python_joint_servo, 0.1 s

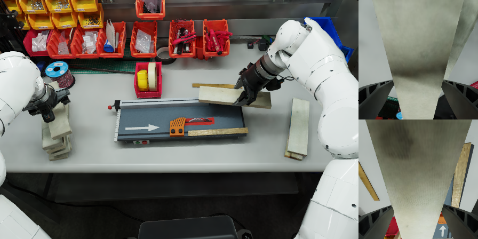R joints 32 -62 -57 -48 -104 -7 -75, 576 -189 142, 13 44 -89, -98 20 -4, 61. L joints -53 -58 83 -70 8 -45 -22, 582 423 142, 38 15 -91, -38 93 -1, 61. Camera -19 0 874, 57 0 -82, -5 -100 -4
right.servo_j([0.559, -1.085, -0.995, -0.837, -1.817, -0.126, -1.300])
right.gripper.move(0.061)
left.servo_j([-0.919, -1.017, 1.453, -1.224, 0.141, -0.777, -0.380])
left.gripper.move(0.061)

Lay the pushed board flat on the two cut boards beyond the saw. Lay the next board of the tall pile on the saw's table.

right.servo_j([0.666, -0.976, -1.032, -1.023, -1.803, -0.260, -1.168])
right.gripper.move(0.021)
left.servo_j([-0.938, -1.130, 1.457, -1.309, -0.155, -0.633, -0.602])
left.gripper.move(0.020)
